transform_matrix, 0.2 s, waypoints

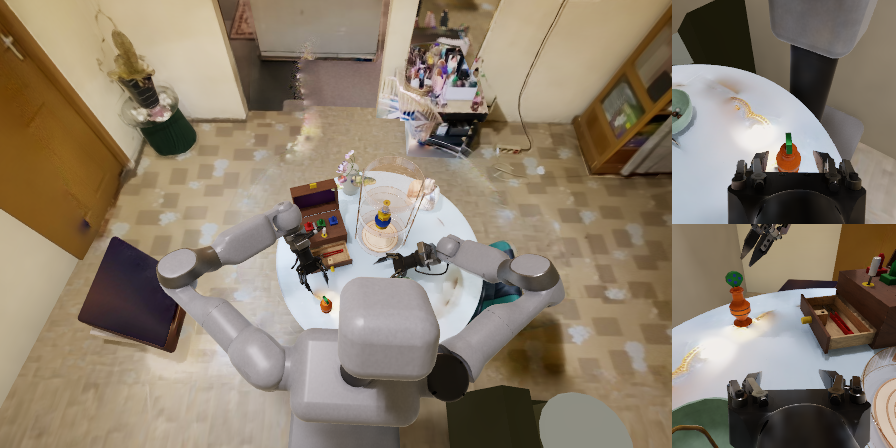R 398 -95 55, -13 82 -55, 99 15 -1, 73. L 293 114 141, -55 -37 -75, -55 83 -1, 58. Camera -93 43 1331, 48 2 -88, 5 -100 0
right matrix: -0.081 0.988 -0.132 0.398 0.549 0.155 0.822 -0.095 0.832 -0.006 -0.555 0.055; gripper: 0.073
left matrix: -0.624 -0.553 -0.553 0.293 -0.409 0.833 -0.371 0.114 0.666 -0.005 -0.746 0.141; gripper: 0.058

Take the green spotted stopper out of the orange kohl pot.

right matrix: -0.081 0.988 -0.132 0.398 0.548 0.155 0.822 -0.095 0.832 -0.006 -0.554 0.055; gripper: 0.074
left matrix: -0.624 -0.553 -0.552 0.293 -0.410 0.833 -0.371 0.114 0.665 -0.005 -0.747 0.141; gripper: 0.056
